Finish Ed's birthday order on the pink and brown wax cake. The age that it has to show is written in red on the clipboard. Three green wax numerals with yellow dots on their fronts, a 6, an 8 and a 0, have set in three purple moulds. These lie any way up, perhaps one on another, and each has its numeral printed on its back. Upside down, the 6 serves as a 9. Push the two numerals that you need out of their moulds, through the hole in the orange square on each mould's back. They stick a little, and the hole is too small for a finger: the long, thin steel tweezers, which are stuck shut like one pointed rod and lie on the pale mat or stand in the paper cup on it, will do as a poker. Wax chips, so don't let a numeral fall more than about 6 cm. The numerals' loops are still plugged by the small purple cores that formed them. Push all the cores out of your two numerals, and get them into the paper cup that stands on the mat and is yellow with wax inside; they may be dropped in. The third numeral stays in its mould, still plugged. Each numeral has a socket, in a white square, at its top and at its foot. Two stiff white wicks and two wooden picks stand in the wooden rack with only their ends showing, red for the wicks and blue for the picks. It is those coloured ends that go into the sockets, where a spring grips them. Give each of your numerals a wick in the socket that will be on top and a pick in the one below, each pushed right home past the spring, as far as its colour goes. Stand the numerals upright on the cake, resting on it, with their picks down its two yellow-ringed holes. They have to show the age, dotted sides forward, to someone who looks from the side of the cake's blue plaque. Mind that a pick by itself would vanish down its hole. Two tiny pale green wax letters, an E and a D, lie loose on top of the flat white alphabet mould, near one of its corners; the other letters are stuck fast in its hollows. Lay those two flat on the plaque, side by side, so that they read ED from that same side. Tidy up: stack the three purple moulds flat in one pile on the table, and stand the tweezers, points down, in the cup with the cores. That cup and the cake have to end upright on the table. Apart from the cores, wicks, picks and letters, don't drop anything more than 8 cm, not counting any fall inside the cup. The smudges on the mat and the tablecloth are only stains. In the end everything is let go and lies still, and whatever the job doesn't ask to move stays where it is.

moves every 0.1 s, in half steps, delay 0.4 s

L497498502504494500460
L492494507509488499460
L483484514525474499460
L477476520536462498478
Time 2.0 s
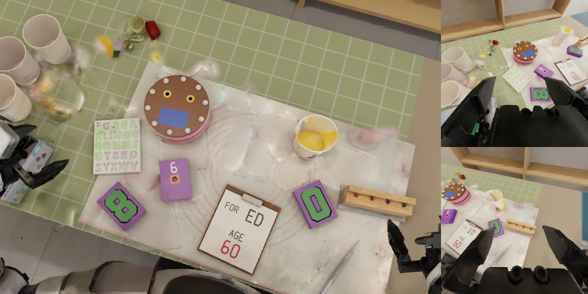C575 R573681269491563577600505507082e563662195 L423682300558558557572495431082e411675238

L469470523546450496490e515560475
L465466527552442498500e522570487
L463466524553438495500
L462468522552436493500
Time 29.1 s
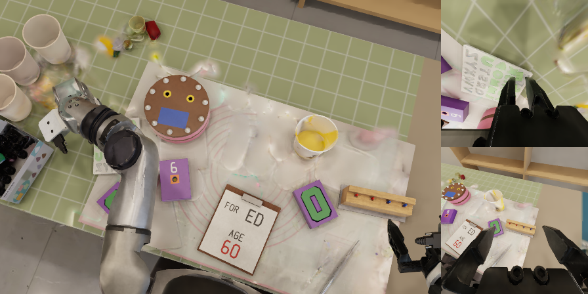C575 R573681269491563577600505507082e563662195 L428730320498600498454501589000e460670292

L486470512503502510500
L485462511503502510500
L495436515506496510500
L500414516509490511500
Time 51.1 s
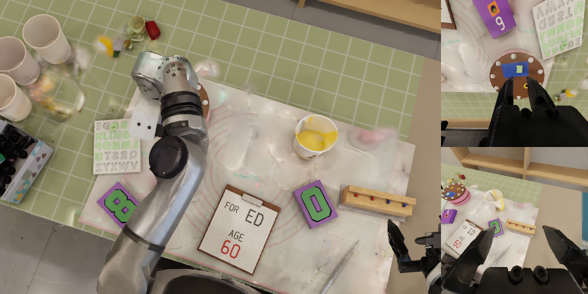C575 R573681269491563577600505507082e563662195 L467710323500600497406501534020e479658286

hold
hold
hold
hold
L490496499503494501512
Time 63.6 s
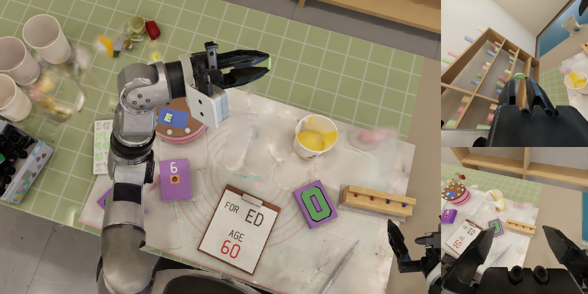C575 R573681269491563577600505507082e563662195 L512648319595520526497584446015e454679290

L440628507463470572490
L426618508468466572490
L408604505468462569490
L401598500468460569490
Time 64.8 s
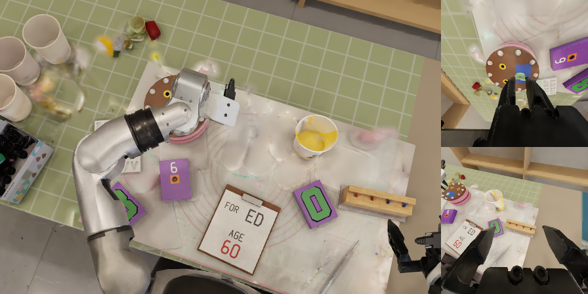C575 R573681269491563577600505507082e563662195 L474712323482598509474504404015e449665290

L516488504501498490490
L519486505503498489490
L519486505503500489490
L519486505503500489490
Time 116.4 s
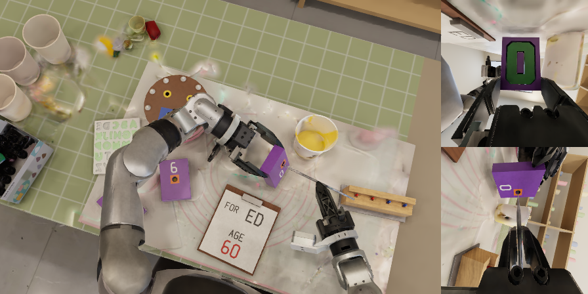C575 R541713288476522595478404517008e568677211 L521714298581531450553500585060e459681290

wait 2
R506496499501506497493
R511492496502510496493
R506494499501508497493
R498498504
R490502506
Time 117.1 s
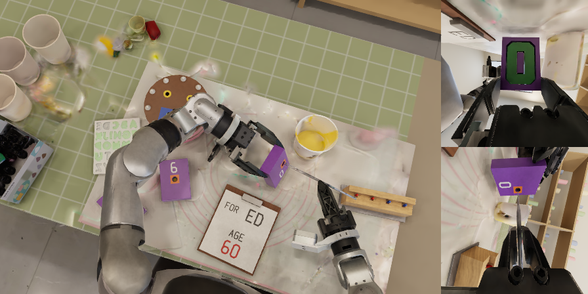C575 R543713289479522595478404517008e568677211 L521714298581531450553500585060e459681290

R484502509
R483506507
R489504504
R493502500
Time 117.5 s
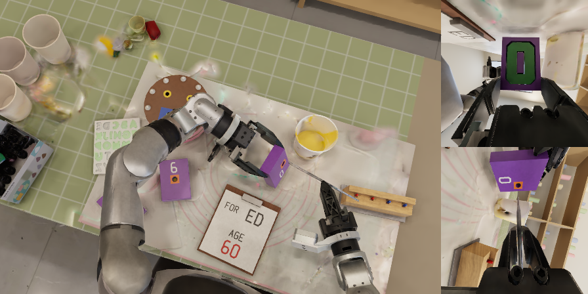C575 R543712289482522596478404518008e568678210 L521714298581531450553500585060e459681290

R495502499
R493502500
R493502500
R495502499
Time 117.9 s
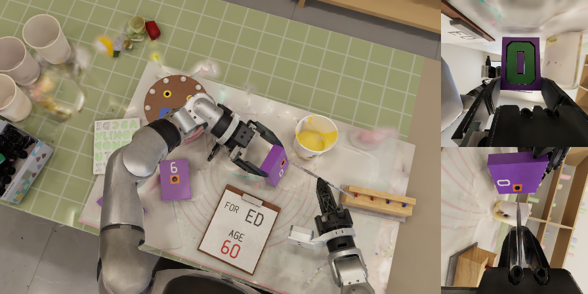C575 R542713290483521596478404517008e568679211 L521714299581531450552500585060e458681290

R495502499
R495502499
R495502499
R495502499
R495502499
R496502500
R496502500
R497502499
R497502499
R497502499
R497502499
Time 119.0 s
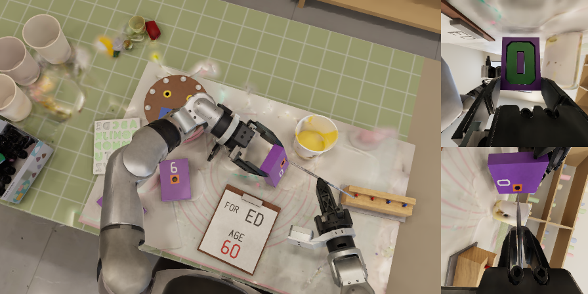C575 R542713290482522596477404517008e568679211 L521714298581531450553501585060e459681290

R497502499
R497502499
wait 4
R502500496
R508496493
R513494490
R516494491
R516490495 L499500505
R514490501504504500493 L498502504
R515492503503504498493 L498502504
R514494504503504498493 L497502502
R511494503503504498493 L497502502
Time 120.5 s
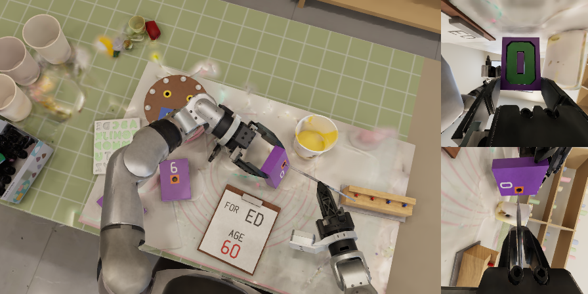C575 R542713288480523595478404518008e568677210 L522714298581531449553500585060e459681290

R511494503503504498493 L497502502
R511494503503504498493 L498502504
R511494503503506498493 L496504505
R511494503503504498493 L498502504
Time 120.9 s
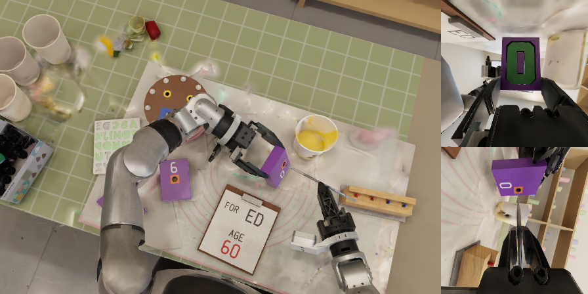C575 R542713288480523595478404518008e568677210 L522714298581531450553500585060e459681290

R511494503503504498493 L497502502
R510494501
R511494503
R511494503 L498502501
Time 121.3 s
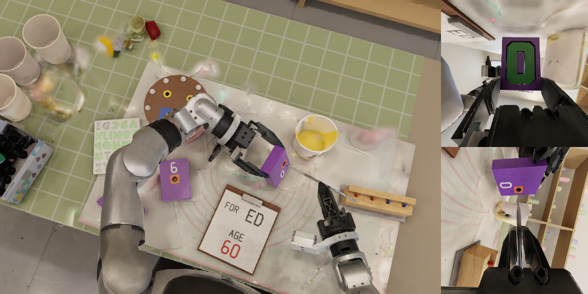C575 R542713288480522596478404518008e568677210 L521714298581531450553500585060e459681290

R513494502502504496493 L498502501
R511494503 L498502501
R511494503
R511494503
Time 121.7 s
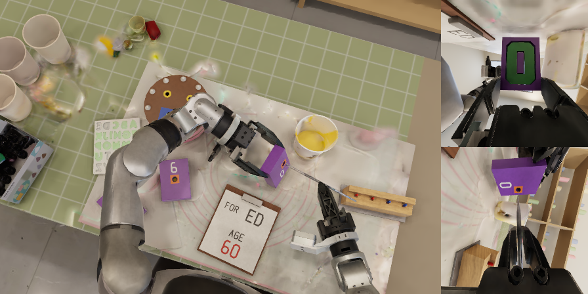C575 R542713288480522595478404518008e568677210 L521714298581531450553500585060e459681290

R511494503
R511494503
R508494502
R508494502
R508494502
R508494502
R508496502
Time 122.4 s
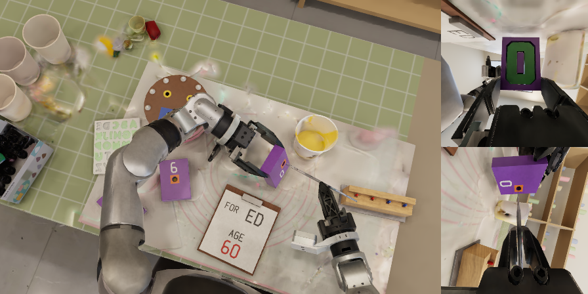C575 R543713288481522596478404518008e568677210 L521714298581531450553500585060e458681290

R508496502
R507496500
R507494500
R505494501
R506494503
R506494503
R506496503
R509492499
R512490497502504496493
R507492500
R501494506
R496498509
R492500509
R492502509
R497500506
R500498504
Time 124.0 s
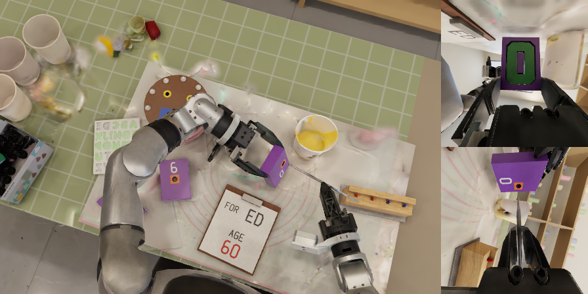C575 R543712288482522596477404518008e568677210 L521714298581531450553500585060e458681290

R503496501
R503496501
R503496501
R503496501
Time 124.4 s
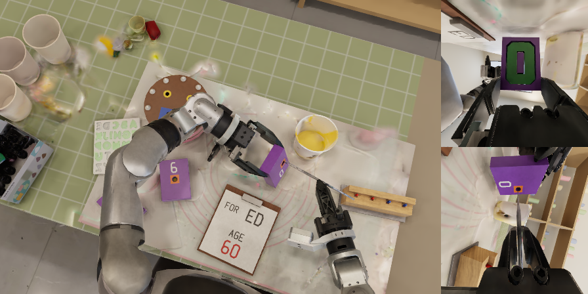C575 R541713289482522596477404518008e568679211 L521714298581531450552500585060e458681290

R503496501
R503498501
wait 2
R494502506
R485506511
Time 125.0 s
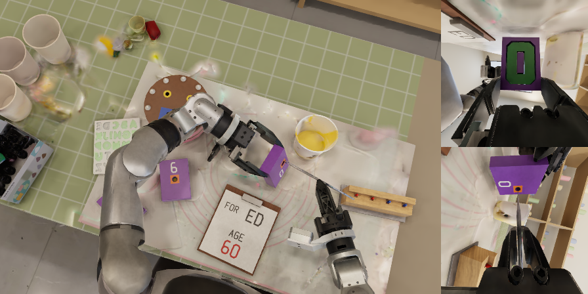C575 R542713289482522596477404518008e568679211 L521714298581531450552500585060e458681290

R479508515
R476510514 L501500495
R480508509 L502498492
R486506504 L505498488499506498490
R499500494 L507496484498508497490
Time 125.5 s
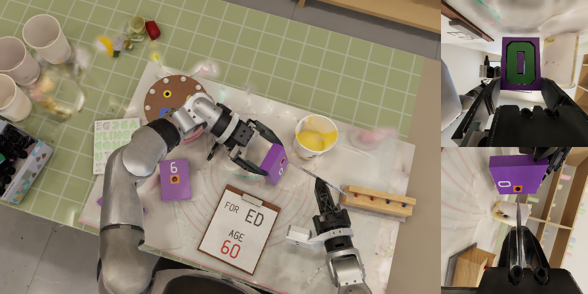C575 R540713291484521597476404517008e568682212 L520714300582532453550500587060e458681290

R511496487 L507496484498508497490
R518492483 L506496487498506497490
R520490486 L505496493
R517490490 L502496499
